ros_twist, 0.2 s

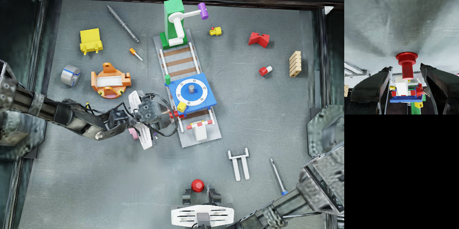R -149 -69 26, 60 4 -80, -6 100 0, 40. L 41 16 48, 31 -81 -49, 94 33 5, 16. Camera -184 7 948, 25 1 -97, 5 -100 1

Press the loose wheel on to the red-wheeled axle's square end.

right_twist: {linear: {x: 0.001, y: 0.001, z: -0.002}, angular: {x: 0.00, y: 0.00, z: 0.00}}
right_gripper: {position: 0.040}
left_twist: {linear: {x: 0.000, y: 0.000, z: 0.000}, angular: {x: 0.00, y: 0.00, z: 0.00}}
left_gripper: {position: 0.000}
